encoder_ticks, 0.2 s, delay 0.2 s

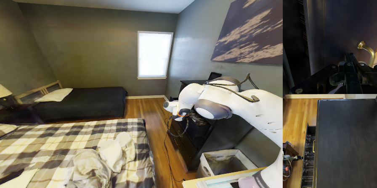R joints 51 60 -39 -102 -34 144 47, 649 25 -299, 27 -74 -62, -3 63 -77, 0. Camera -47 585 353, 88 -10 -46, -10 -99 2
2630,2732,1602,884,1662,3686,2578,0

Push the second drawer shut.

2586,2739,1540,828,1606,3790,2593,0
